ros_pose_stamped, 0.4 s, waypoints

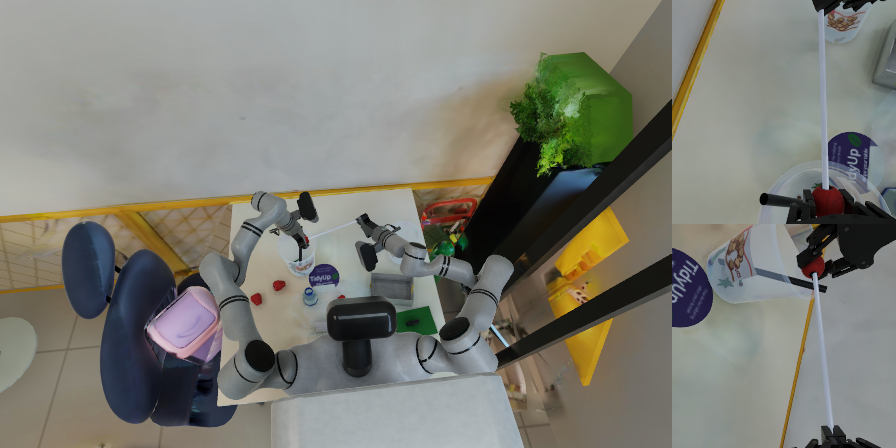R 498 -75 221, 75 35 -56, 50 25 83, 5. L 460 123 186, 15 -22 -96, -97 -22 -10, 31. Camera -148 41 1277, 52 -3 -85, -9 -100 -2
right_pose: {position: {x: 0.4981, y: -0.0749, z: 0.2213}, orientation: {x: 0.466, y: 0.748, z: 0.396, w: 0.256}}
right_gripper: {position: 0.0047}
left_pose: {position: {x: 0.4600, y: 0.1234, z: 0.1865}, orientation: {x: 0.770, y: -0.623, z: 0.131, w: 0.040}}
left_gripper: {position: 0.0311}

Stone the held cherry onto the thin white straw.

right_pose: {position: {x: 0.4979, y: -0.0746, z: 0.2212}, orientation: {x: 0.465, y: 0.749, z: 0.396, w: 0.256}}
right_gripper: {position: 0.0000}
left_pose: {position: {x: 0.4612, y: 0.1152, z: 0.1885}, orientation: {x: 0.770, y: -0.623, z: 0.131, w: 0.039}}
left_gripper: {position: 0.0000}
